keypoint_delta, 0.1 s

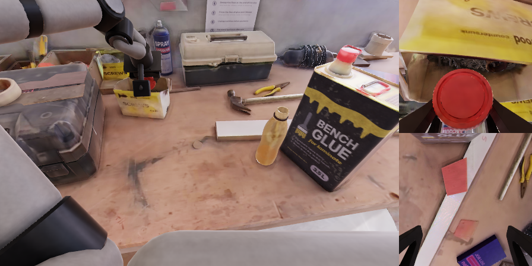R 449 118 407, -20 98 9, -48 -18 86, 89. L -160 329 562, -4 90 44, -100 -1 -8, 40. Base. Camera 439, 0 71 70, 100 0 0

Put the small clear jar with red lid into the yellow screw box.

R500500500500500500500500500 L500513499540500502461500495 B500500500
